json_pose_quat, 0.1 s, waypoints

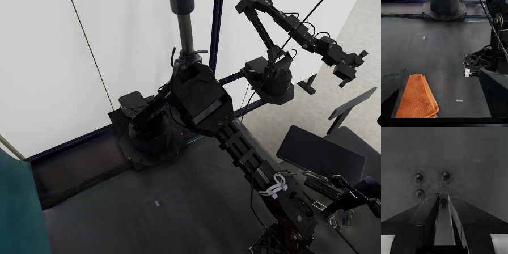R -126 -14 25, 0 -2 -100, 100 -1 0, 7. L 0 182 274, 0 -98 -20, -100 0 2, 66. Camera 122 -2 712, -30 -52 -80, -86 50 0
{"right": {"position": [-0.126, -0.014, 0.025], "rotation": [0.006, 0.710, 0.704, -0.008], "gripper": 0.007}, "left": {"position": [0.000, 0.182, 0.274], "rotation": [0.453, 0.554, -0.542, 0.442], "gripper": 0.066}}

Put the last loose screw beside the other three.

{"right": {"position": [-0.125, -0.010, 0.026], "rotation": [-0.001, 0.712, 0.702, -0.006], "gripper": 0.000}, "left": {"position": [0.000, 0.182, 0.275], "rotation": [0.453, 0.553, -0.542, 0.442]}}
